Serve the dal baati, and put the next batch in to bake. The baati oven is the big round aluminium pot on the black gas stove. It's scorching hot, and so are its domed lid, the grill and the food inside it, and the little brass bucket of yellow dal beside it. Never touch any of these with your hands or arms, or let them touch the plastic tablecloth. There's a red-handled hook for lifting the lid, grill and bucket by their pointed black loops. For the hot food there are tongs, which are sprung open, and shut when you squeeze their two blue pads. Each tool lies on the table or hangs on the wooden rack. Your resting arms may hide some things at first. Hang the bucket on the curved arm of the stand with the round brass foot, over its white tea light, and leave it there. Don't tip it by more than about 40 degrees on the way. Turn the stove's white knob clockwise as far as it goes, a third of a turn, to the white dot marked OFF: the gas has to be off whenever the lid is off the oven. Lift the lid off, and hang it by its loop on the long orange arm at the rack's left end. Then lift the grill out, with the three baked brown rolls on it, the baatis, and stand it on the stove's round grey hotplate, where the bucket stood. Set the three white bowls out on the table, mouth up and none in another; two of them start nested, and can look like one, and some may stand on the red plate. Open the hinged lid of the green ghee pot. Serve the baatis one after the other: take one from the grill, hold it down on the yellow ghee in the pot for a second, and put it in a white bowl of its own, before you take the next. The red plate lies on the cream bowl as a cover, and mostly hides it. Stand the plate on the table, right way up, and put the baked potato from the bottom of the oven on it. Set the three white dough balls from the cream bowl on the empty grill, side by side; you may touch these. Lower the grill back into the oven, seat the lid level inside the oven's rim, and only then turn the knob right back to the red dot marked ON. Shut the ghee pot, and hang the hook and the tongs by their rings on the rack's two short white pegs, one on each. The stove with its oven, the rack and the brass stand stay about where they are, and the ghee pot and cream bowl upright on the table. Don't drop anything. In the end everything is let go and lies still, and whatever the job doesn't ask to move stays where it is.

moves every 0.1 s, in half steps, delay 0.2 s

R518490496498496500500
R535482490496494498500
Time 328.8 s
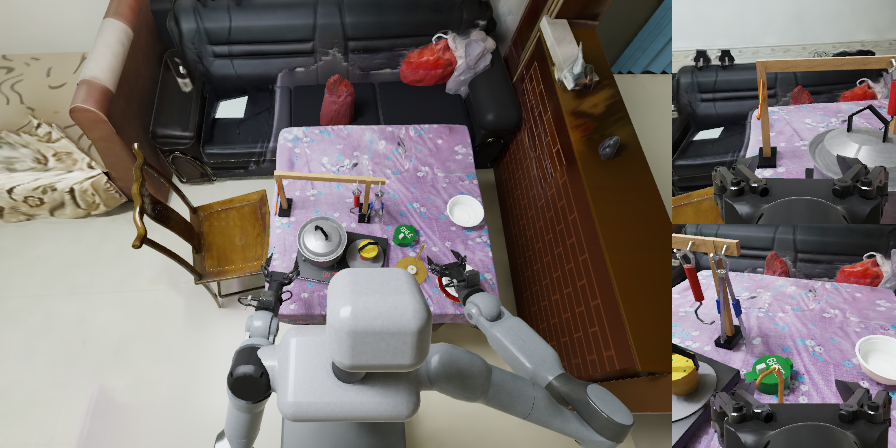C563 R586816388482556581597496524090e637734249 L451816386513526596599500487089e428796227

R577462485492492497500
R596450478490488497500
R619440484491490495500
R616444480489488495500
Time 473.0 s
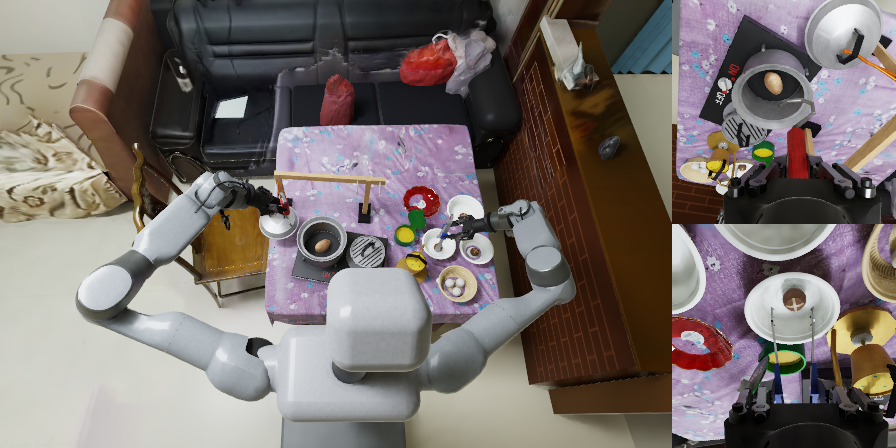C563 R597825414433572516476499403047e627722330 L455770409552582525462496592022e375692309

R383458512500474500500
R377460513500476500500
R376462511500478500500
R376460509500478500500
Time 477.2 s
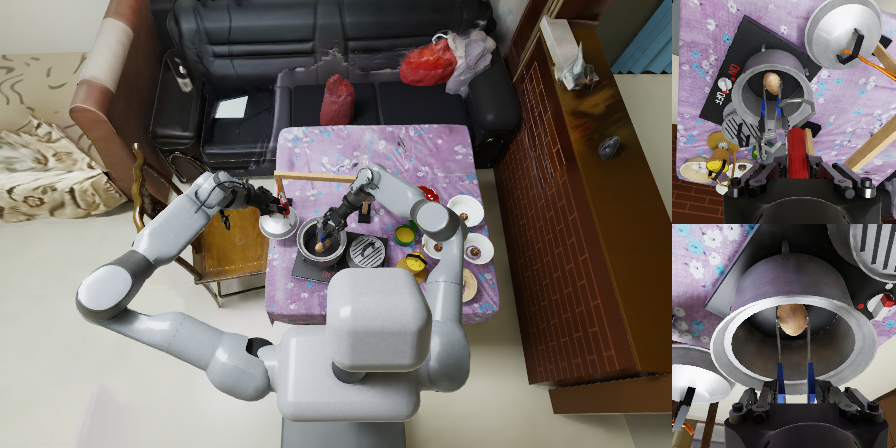C563 R479824406440572465550499413040e568725366 L455770409552582525462496592022e375692309

hold
hold
R502482502
R500464502
R498440504
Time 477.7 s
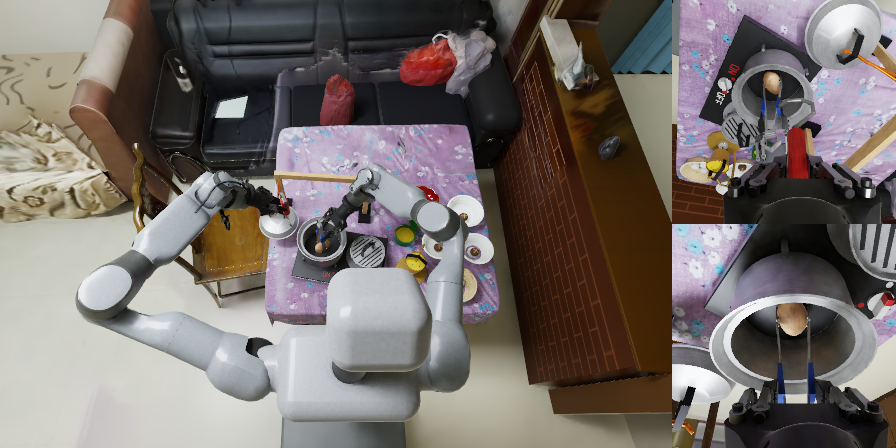C563 R479823406440572465550498413040e569724366 L455770409552582525462496592022e375692309

R498426502
R523418509502510502490
R546416515502522502490
R575418521500532500490
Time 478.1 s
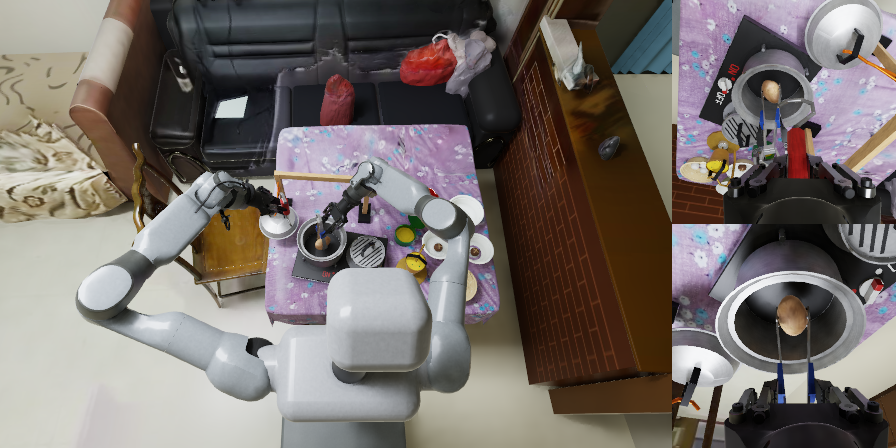C563 R481809407439572468545499411040e577714362 L455770409552582525462496592022e375692309

R589420523500538500490e614444444
R596424525502540502490e615450434
R593424523502540504490
R598434526500542502490
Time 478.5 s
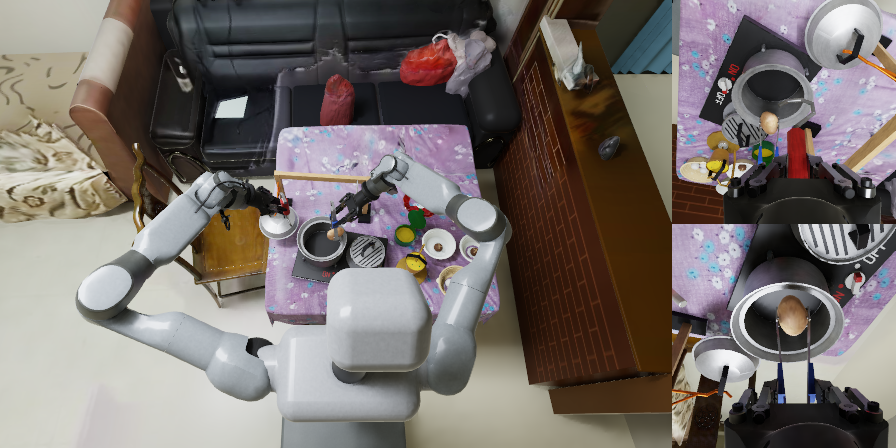C563 R496796411434573483523498403040e593705354 L455770409552582525462496592022e375692309

R602444530500542502490
R605464538502544502490
R606480544502546502490
R606502544500546502490
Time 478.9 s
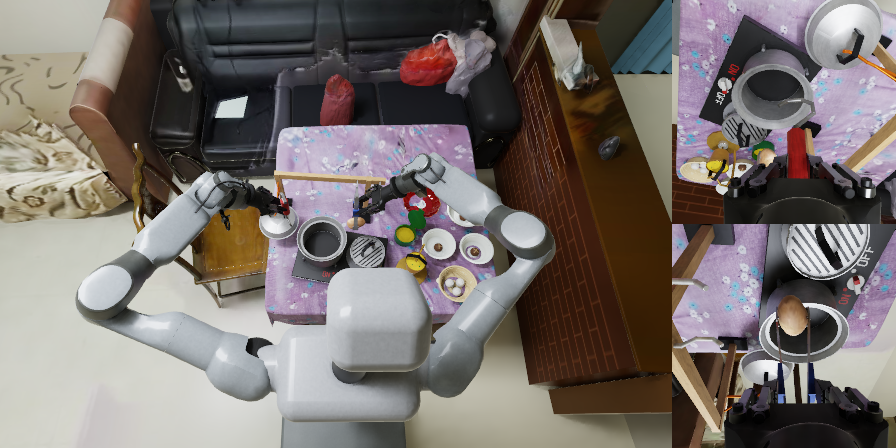C563 R515786418431573504493499400040e611699340 L455770409552582525462496592022e375692309

R602516546500544502490
R597530549500544502490
R593536553500542502490
R588540558500540500490
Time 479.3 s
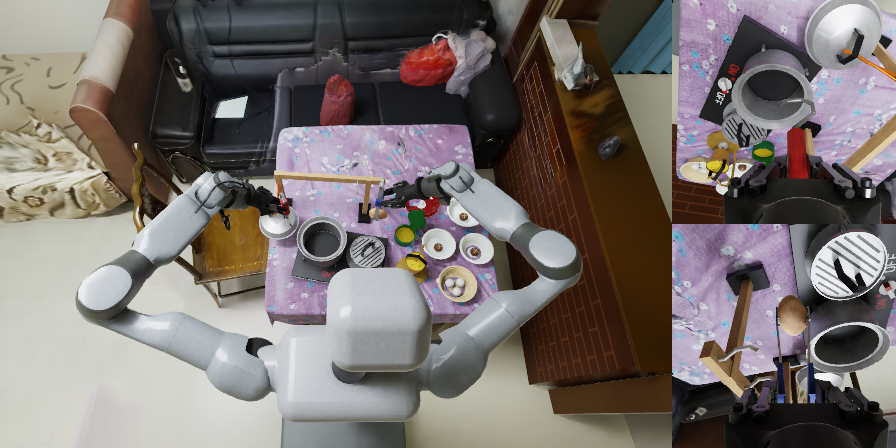C563 R536789428436572527461500408040e621702330 L455770409552582525462496592022e375692309

R584546564500540500490
R577548569500538500490
R573552572498536500490
R569552572498534500490
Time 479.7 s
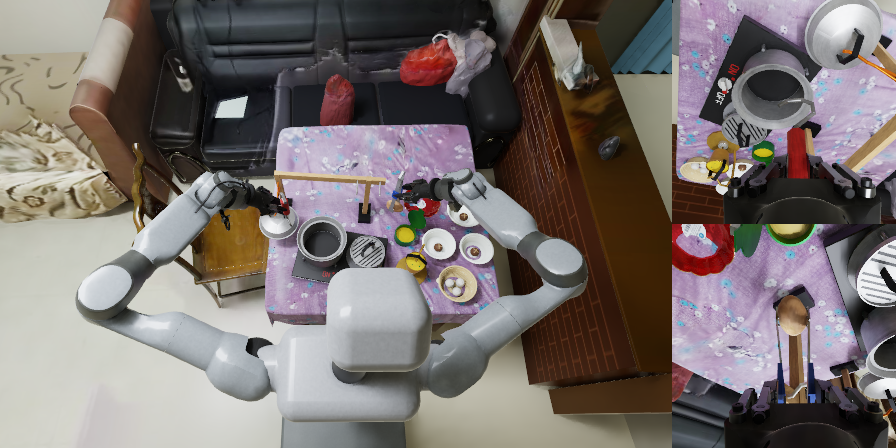C563 R554798442447572544436500423040e624707328 L455770409552582525462496592022e375692309

R567554572500536500490
R570560564500538500490
R571562558500538500490
R575564551500538500490
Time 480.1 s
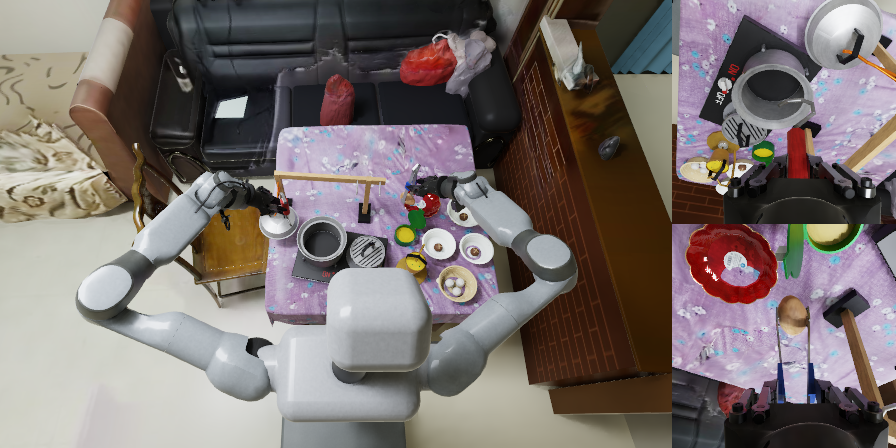C563 R571810458463572558415500447040e622713333 L455770409552582525462496592022e375692309

R576564547500538500490
R561570537500530500490
R544574527500522500490
R518570512498512500490
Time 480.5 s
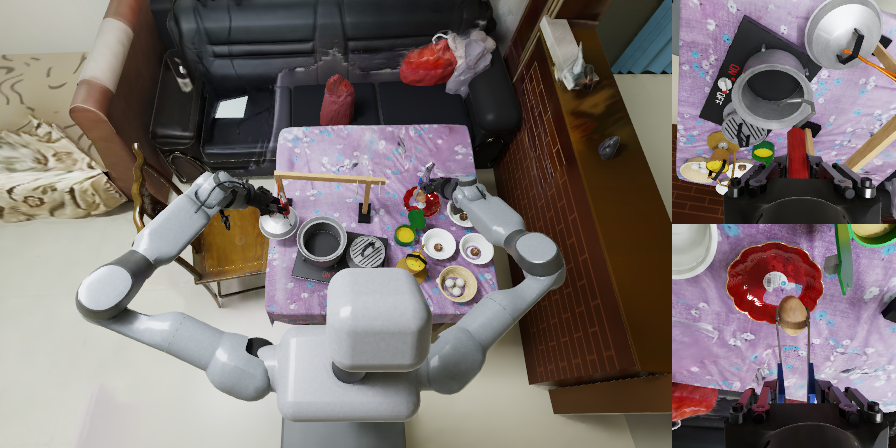C563 R585821466477572566406500467040e620719337 L455770409552582525462496592022e375692309

R502562504
R494544503
R496534500
R496516502502498500514
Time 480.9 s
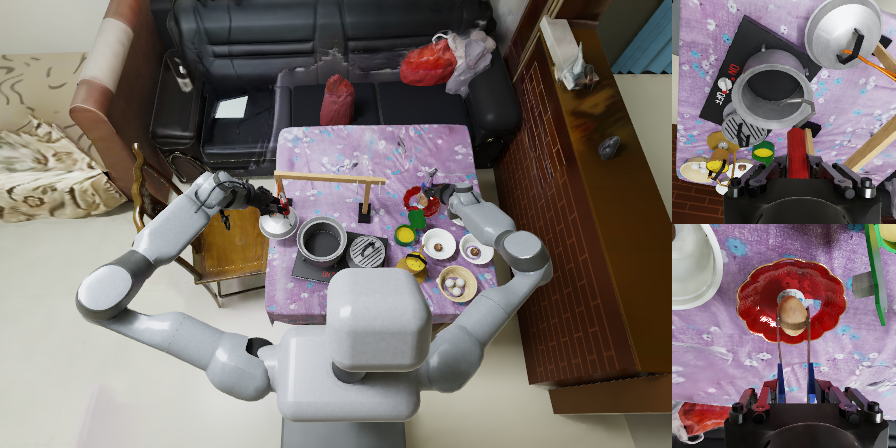C563 R588834467481572566404499472040e617725341 L455770409552582525462496592022e375692309

R496504502502498500507
R498498502
hold
hold
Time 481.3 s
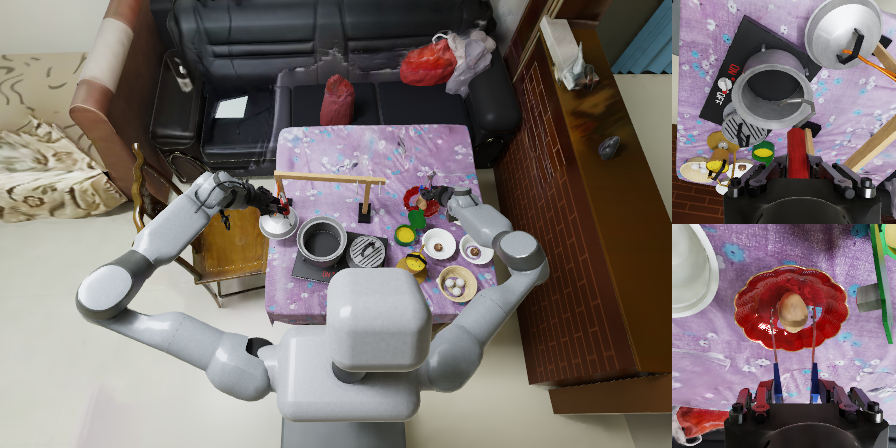C563 R587835468480572567404500472048e617727342 L455770409552582525462496592022e375692309

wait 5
R500480502
R500460502
R504436502
R508424499
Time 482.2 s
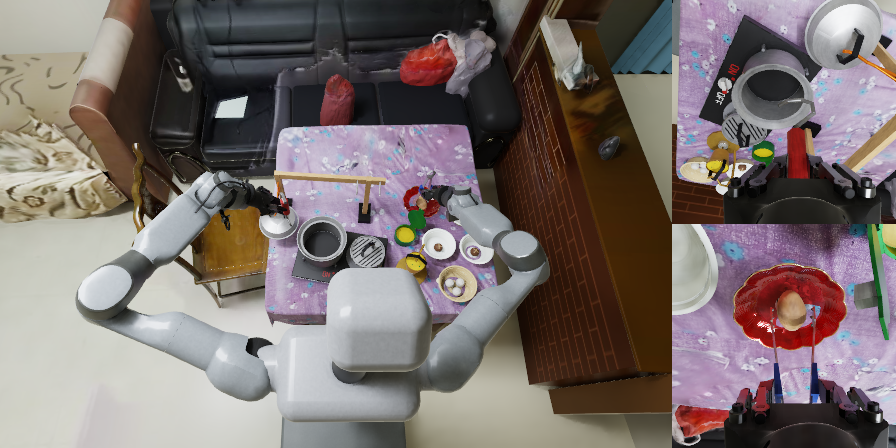C563 R587832468480572566404500471048e618725340 L455770409552582525462496592022e375692309

R521442457500506500500
R534468415500508500500
R542494380498508502500
R545498376500510502500
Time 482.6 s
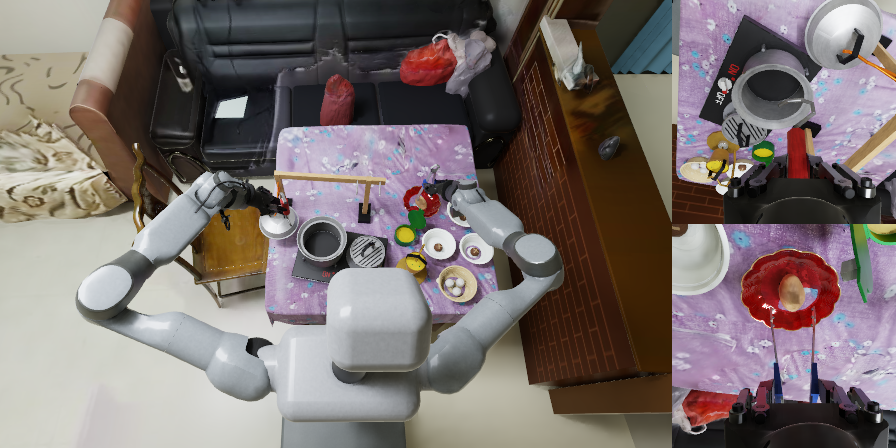C563 R590821457482572567403500474048e626719328 L455770409552582525462496592022e375692309

R539500372500512502500
R537500373500512502500
R533498373498510504500
R533496373500510504500
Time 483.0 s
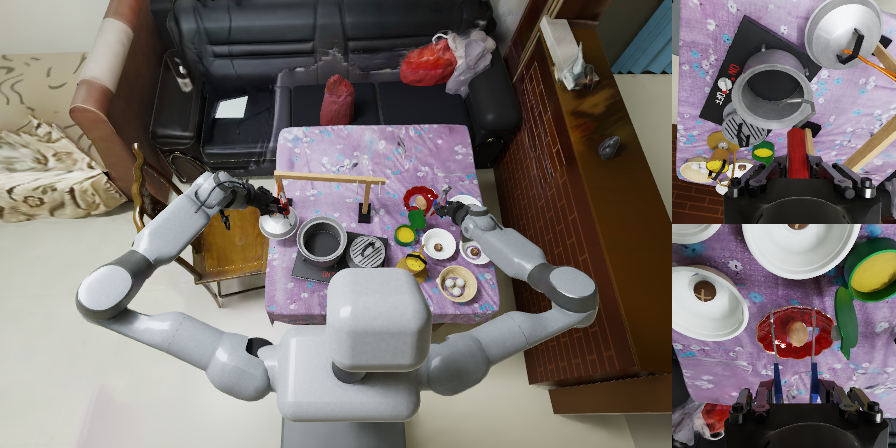C563 R598821432487572568402501480048e638723304 L455770409552582525462496592022e375692309

R531490375502512504500
R529488374500512504500
R529486376501512506500
R532488379503514506500
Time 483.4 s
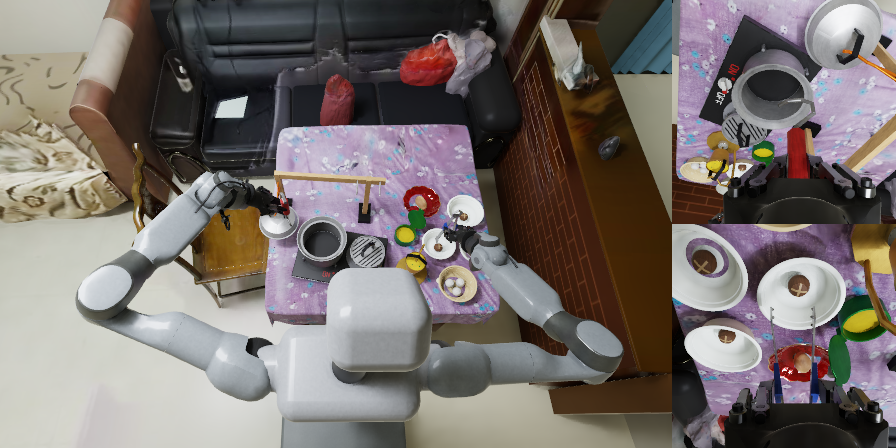C563 R603820410491573568401502485048e641734277 L455770409552582525462496592022e375692309

R531504375502514504500
R531518371500514504500e446506353
R529528376498512504500e447474376
R530536382496510500500
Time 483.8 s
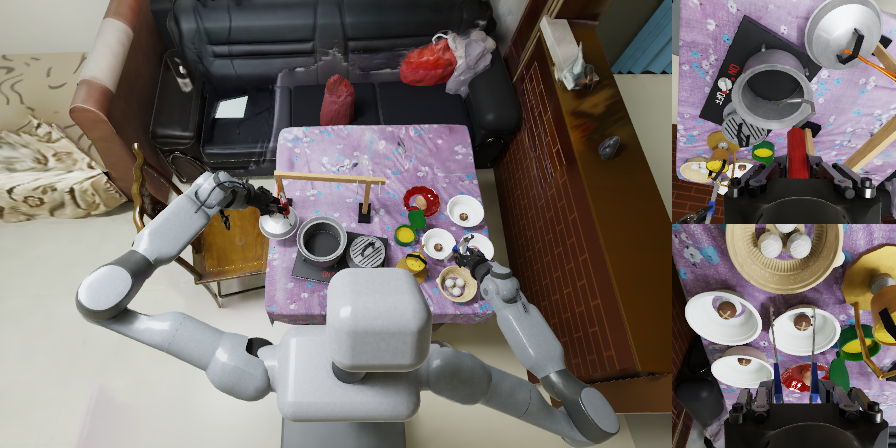C563 R608819387494571570400500492048e634745246 L455770409552582525462496592022e375692309

R523532407496510500500
R516524432498508500500
R508512465e487474475
R502508484e500480496
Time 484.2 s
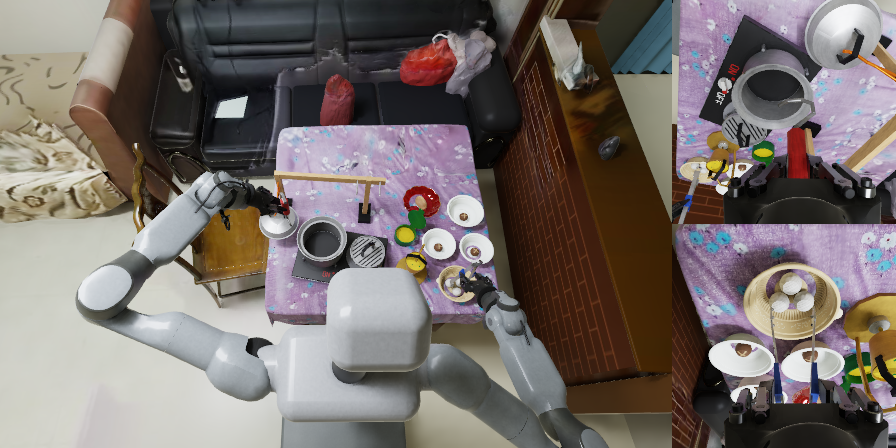C563 R613824369498571570400500497048e626741230 L455770409552582525462496592022e375692309

R500504496
hold
hold
hold
